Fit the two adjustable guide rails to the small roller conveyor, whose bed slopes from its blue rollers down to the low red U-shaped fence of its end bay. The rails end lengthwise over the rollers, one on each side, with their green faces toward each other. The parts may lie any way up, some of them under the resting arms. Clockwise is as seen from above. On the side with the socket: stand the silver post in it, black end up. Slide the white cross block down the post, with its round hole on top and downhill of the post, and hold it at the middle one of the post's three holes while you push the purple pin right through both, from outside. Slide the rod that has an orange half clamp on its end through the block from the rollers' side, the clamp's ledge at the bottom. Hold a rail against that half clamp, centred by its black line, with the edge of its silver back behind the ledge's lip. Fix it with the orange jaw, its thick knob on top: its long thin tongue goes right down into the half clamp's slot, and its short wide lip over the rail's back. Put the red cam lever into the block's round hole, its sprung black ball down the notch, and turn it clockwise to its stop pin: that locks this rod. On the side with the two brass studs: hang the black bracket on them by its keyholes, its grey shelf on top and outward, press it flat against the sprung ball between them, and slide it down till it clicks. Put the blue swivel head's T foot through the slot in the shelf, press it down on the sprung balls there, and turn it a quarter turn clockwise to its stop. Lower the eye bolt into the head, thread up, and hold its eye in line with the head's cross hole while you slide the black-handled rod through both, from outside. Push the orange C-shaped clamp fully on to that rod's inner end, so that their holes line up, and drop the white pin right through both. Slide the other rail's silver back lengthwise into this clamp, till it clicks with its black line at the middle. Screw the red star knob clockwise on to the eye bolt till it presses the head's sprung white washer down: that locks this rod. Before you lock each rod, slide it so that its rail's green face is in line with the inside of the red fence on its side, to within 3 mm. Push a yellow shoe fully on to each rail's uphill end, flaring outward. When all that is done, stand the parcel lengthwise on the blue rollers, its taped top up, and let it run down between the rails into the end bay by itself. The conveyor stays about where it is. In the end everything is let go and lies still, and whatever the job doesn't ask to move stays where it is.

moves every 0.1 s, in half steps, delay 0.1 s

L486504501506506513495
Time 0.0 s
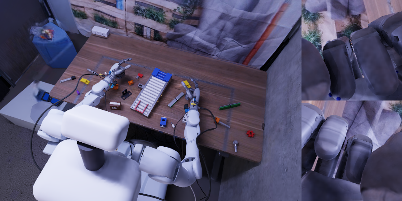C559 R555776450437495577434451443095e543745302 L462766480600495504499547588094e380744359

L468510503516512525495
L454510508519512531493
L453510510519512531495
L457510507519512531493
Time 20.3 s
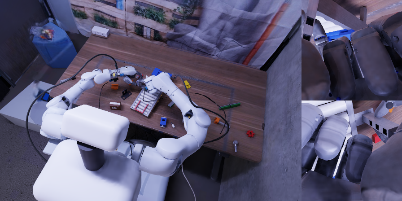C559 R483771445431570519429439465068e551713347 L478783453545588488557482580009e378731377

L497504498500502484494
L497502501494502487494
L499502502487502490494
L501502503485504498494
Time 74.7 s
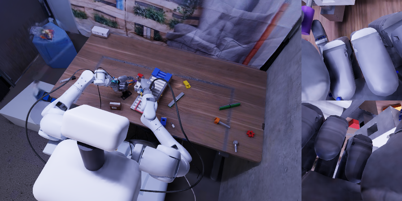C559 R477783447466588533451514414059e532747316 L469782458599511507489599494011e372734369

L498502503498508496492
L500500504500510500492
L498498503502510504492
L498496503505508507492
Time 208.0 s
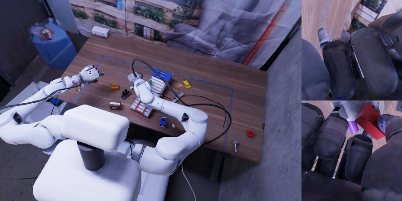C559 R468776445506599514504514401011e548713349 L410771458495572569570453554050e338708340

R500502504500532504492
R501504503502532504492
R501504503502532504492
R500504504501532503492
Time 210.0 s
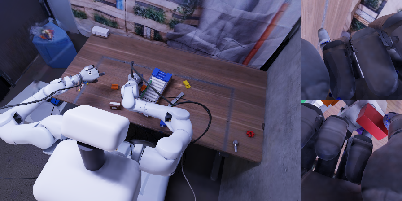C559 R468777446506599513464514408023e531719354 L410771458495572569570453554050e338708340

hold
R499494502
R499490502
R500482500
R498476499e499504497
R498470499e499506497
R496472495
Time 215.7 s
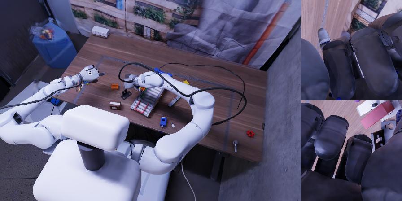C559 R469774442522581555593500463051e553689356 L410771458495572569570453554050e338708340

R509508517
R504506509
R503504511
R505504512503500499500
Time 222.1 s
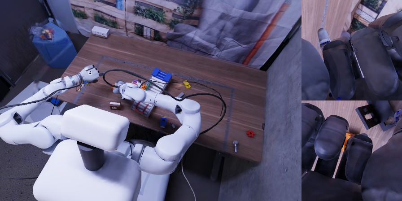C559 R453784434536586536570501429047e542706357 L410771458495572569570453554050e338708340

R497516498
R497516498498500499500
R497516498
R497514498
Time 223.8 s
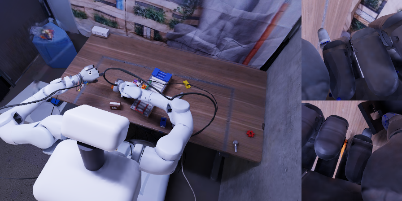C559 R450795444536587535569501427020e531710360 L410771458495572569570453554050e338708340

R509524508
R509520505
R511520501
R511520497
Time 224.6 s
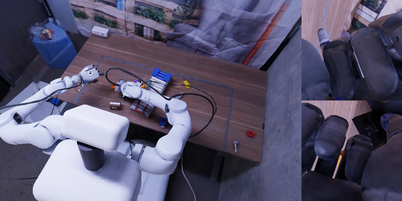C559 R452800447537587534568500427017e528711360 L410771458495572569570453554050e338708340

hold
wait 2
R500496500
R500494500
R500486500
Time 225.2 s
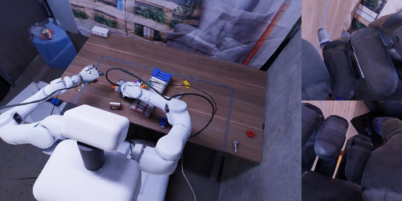C559 R452800447536587534568500427000e528711360 L410771458495572569570453554050e338708340

R502480501
R501472503
R501468503
R501464503
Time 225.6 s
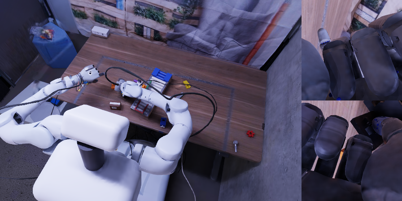C559 R452797446537587534568500427000e529710360 L410771458495572569570453554050e338708340

R501462503
R501474503
R501486503
R500496500
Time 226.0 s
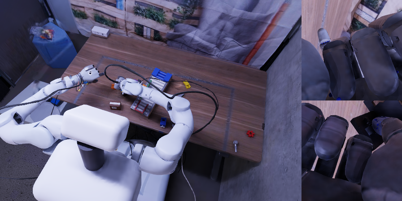C559 R452792447537587534568500427000e531708361 L410771458495572569570453554050e338708340

hold
hold
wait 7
R481494496503498506500
R460488493504496514500
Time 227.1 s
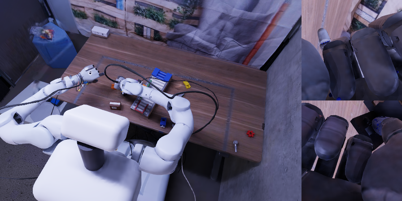C559 R452792447537587534568500427000e531707361 L410771458495572569570453554050e338708340

R442484488507496520500
R436482487508496523500
R452490487503496518500
R453486489507496520500
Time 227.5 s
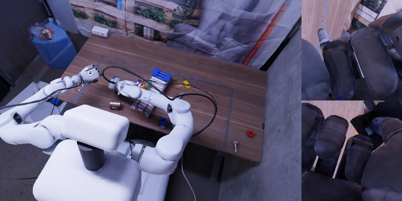C559 R440788445523589539570513429000e532711359 L410771458495572569570453554050e338708340

R445478492510496527500
R454484488507496520500
R466482492509498521500
R464470498515498530500
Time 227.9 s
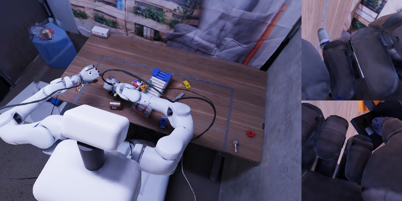C559 R431784443510589544569525432000e532714357 L410771458495572569570453554050e338708340

R480468498519500531500
R502470501518502529500
R533464503521500528500
R554458503524500527500
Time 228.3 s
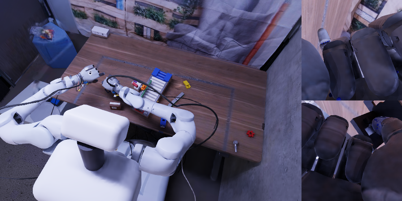C559 R428775444490582557561550439000e538720350 L410771458495572569570453554050e338708340

R571466501519500520500
R569472496515498513500
R565474495516496509500
R565476491516496509500
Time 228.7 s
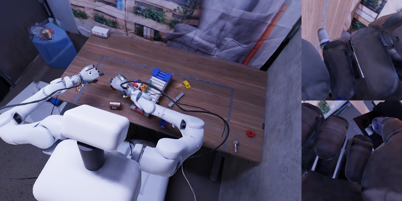C559 R440768444478571567554566448000e549721342 L410771458495572569570453554050e338708340

R567476488514494508500
R565480487513494505500
R564478484511494504500e539492460
R566476478511494504500e541490457
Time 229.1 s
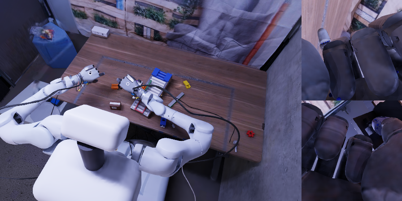C559 R451763442472563572552573456000e556719336 L410771458495572569570453554050e338708340

R550484485508496502500
R551492488506496501500
R554492487508494502500
R559492494506496501500
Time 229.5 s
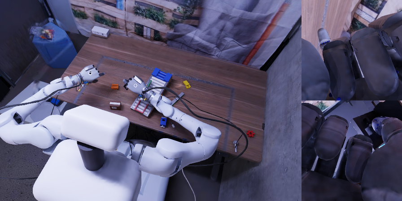C559 R463759438467557575552577464000e563717330 L410771458495572569570453554050e338708340

R540498498
R531504506
R526510510
R527512513
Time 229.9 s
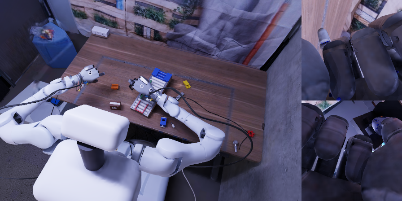C559 R470759438465556575553578466000e566715327 L410771458495572569570453554050e338708340

R522508510503500499500
R517506507
R515508506
R514506508
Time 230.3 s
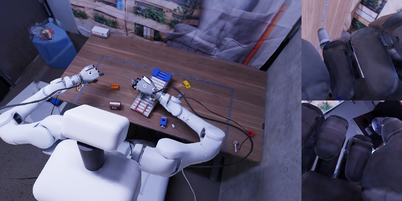C559 R474760439465555576553578467000e566714328 L410771458495572569570453554050e338708340

R514506508
R512504507
R507504504
hold
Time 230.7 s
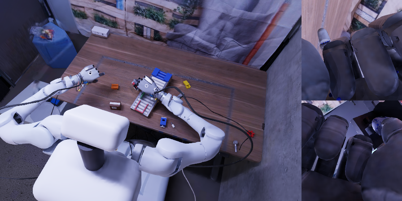C559 R476761441466555576553578467000e565714328 L410771458495572569570453554050e338708340

hold
hold
L520498493487500490500
L539494488476502482500
L546490487472504480500
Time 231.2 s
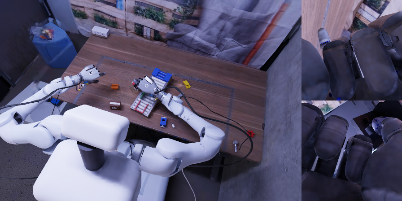C559 R477761441466555576553578467000e565714328 L411771457497575566568453556050e338708340

L546488487471502479500
L546490487471502479500
L546492487471504479500e516520528
L546492487471504479500e518524529
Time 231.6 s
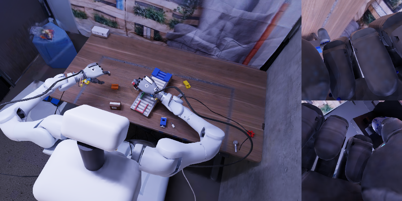C559 R477761441466555576553578467000e565714328 L421769453511587549561455565050e339709346

L549488491469502478500
L549488491469502478506
L548490488471502479506
L549492487471502479500
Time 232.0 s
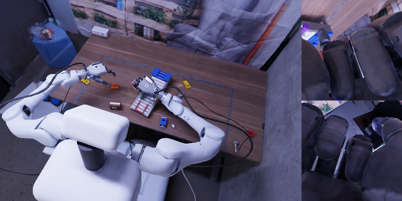C559 R477761441466555576553578467000e565714328 L431767450526592528556462573051e343712352

L550492485470502476500
L549492487470502476500
L549494487469502478500
L552494486469502478500
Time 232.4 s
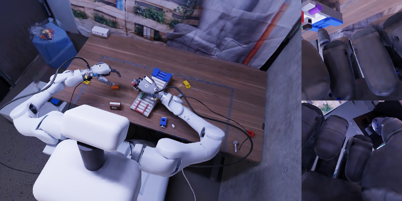C559 R477761441466555576553578467000e565714328 L441765446544590504551471581053e348718357

L552494486469502478500
L551494483469504478500
L551494483470504476500
L533498491483502486500
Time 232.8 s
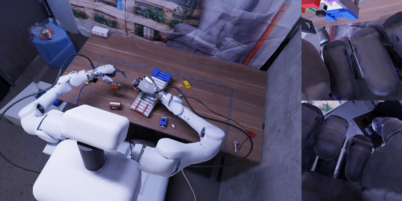C559 R477761441466555576553578467000e565714328 L451763443558580484548482586053e353723360

L528500491484500488500
L528494491480500486500
L530498487480502486500
L520502493489502491500
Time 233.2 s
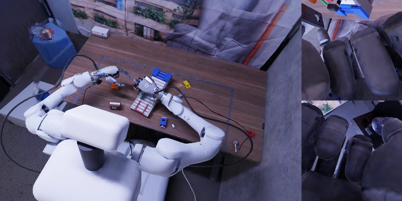C559 R477761441466555576553578467000e565714328 L457762441565571474547489587053e357727361

L516500496492500493500
L516498496490500494500
L516500493490502494500
L516500493491502492500
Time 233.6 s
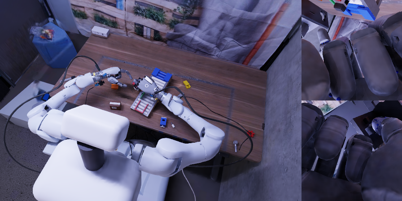C559 R477761441466555576553578467000e565714328 L460762440569566469547493588053e359729362

L515498495491500492500
L515498495491500495500
L512500495493502496500
L507502495
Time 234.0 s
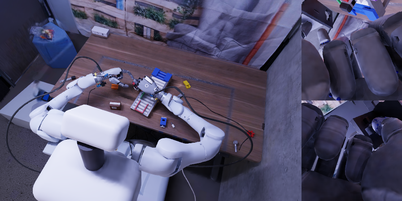C559 R477761441466555576553578467000e565714328 L463762439571560465547496588053e361731362

hold
hold
hold
L511494504
L520490509
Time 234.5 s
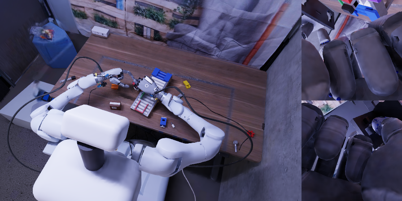C559 R477761441466555576553578467000e565714328 L464762439572559464548496588053e362731363

L529482514
L533482514501500498500
L535486511
L534494505
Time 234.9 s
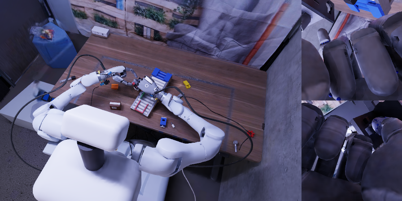C559 R477761441466555576553578467000e565714328 L469759442572559464548496588053e364732365

L524496502
L519500499501500498496
L514506496
L512510495
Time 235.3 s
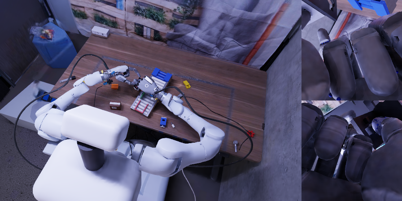C559 R477761441466555576553578467000e565714328 L473759442572559464548495588053e367733366

L508506498
L508506498
L509506496
L509508496
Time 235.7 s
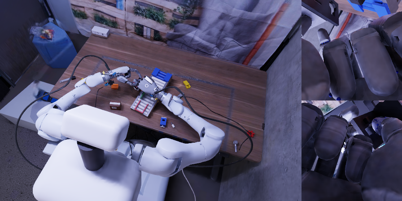C559 R477761441466555576553578467000e565714328 L475760441572559464548495588052e368734365

L506506497
L504504498
hold
L500502500500500500460
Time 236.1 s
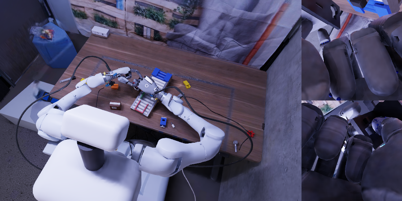C559 R477761441466555576553578467000e565714328 L476761441572559464548495588052e368734365

L500502500500500500460
L500502500500500500465
L500502500500500500465
L500502500500500500465
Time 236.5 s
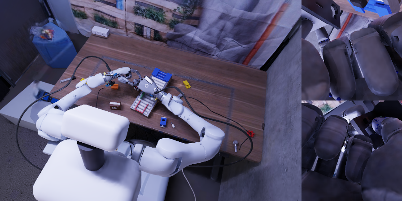C559 R476761441465555576553578467000e565714328 L477761441573559464548495588038e368734365

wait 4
R502500501500500500516
R502500501500500500516
R500500500500500500512
hold
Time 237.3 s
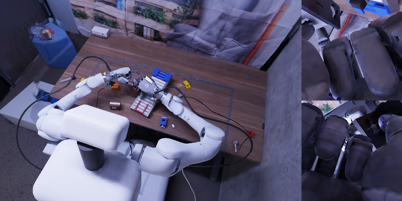C559 R477761441466555576553578467013e565714328 L477761441572559464548495588038e369734365

hold
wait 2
R501496494
R503494490
R507490483
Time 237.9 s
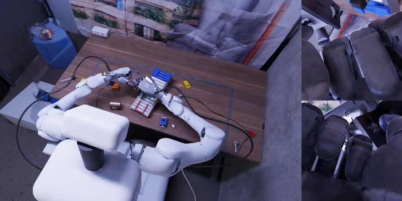C559 R477761440465555576553578467014e566714328 L477761441572559464548495588038e369734365

R509486480
R512480475
R515476469
R509484480
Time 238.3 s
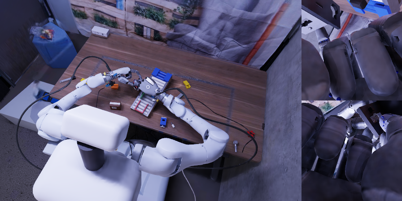C559 R478759437465555576553578467014e569712324 L477761441572559464548495588038e369734365

R503494495
hold
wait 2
R519492495495498497508
R538486490489496491508
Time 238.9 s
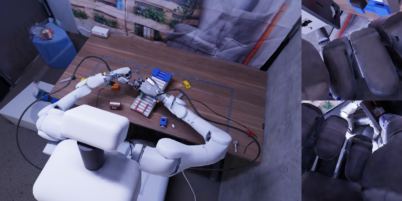C559 R480757434465555576553578467014e570711322 L477761441573559464548495588038e369734365

R560476488487494486516
R566470485487492483513
R546478492493496489506
R548480493491496488516 L508490491
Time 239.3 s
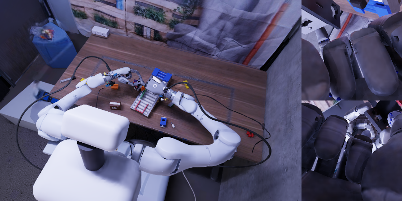C559 R490754431468566568561570462033e576701319 L477761441573559464548495588038e368734365

R557490482486492485516 L516480479
R570482487487492483508 L519478474
R573486489487494483517 L529488470505500507490
R574492487485494482516 L537496468508500514490
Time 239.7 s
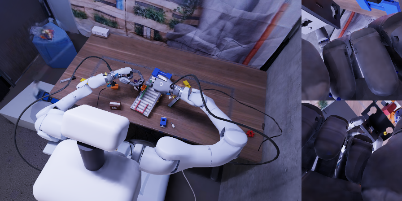C559 R501752427471575559569559459051e578693317 L480758437572559464547495588038e367734363

R571496488485494482508 L539492467509502512490
R570502490487494483500 L540508474512500516490
R570512487485494482500 L543526481513498521490
R565516487487494483500 L543530481513500521490
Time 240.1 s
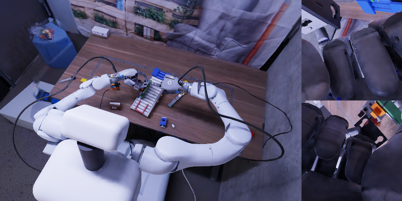C559 R515753424478584549578546457063e579687318 L488759433565570470547493588038e365734362

R560526488487494486500 L545524482514502520490
R558540487487494486500 L548524484516500521490
R552544486487494486500 L547524483514500520490
R547548486486496488500 L549526479514502520490
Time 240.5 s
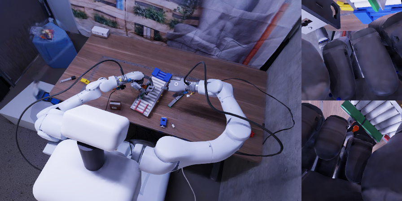C559 R525758421484590541583535457063e578685322 L494765431555581478547492588038e367735363

R546554487488496489500e488516525 L548528481513500521490
R545556486488496489500e488518525 L548524481514500520490
R523532492493498496500 L557526477516502521490
R505508499 L564532477517500526490
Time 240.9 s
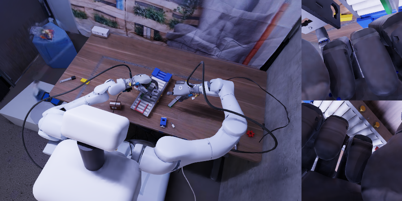C559 R535768418491594533588523458063e576687327 L504772428540591489548489587038e374738365

L554520478511502518490
L562498476505502507490
L566494485504500505490
L558492480
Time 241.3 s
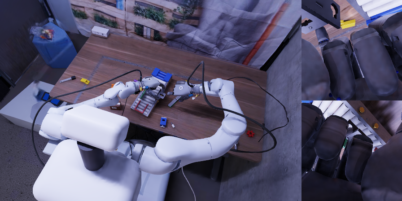C559 R535769418491594533588523458063e576687328 L514775425529595496549488587038e383740368

L532520488
L514544499
L508552498
L506536497
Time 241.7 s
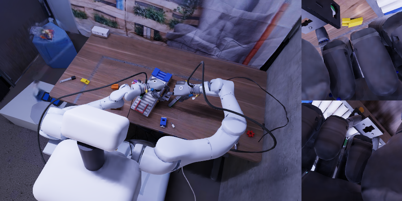C559 R535769418491594533588523458063e576687328 L520778424530595497549488586038e388742368

L497528501e500498504
L491522504
L487520506
L489518507
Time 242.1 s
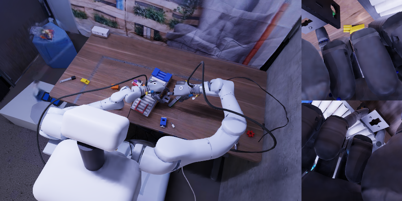C559 R535769418491594533588523458063e576687328 L520784424530595496549488586038e388742368

L490516506
L491516504
L491516504
L491514504
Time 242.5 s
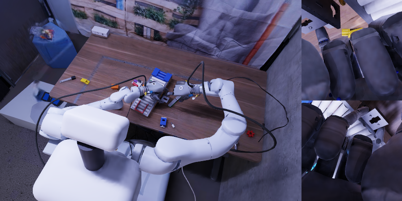C559 R535769418491594533588523458063e576687328 L519786425530595496549488586038e388742368

L494510503
L496504502
hold
hold
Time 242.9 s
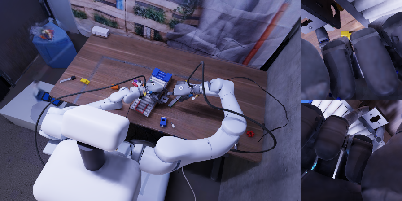C559 R535769418491594533588523458063e576687328 L518788425530595496549488586038e387742368

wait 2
L496500502501500503490
L494498506
L493498508
L494498506
L495500504
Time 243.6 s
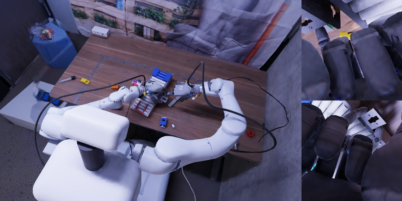C559 R535769418491594533588523458063e576687328 L517788426528596497549488586038e387742368

L496500502
L495500501
L495498501
L494498503
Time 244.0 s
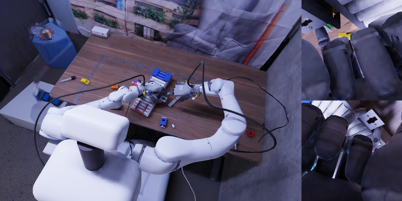C559 R535769418491594533588523458063e576687328 L516788427528596497550488586038e386741368

L493500505
L493500505
L494500506
L495500504
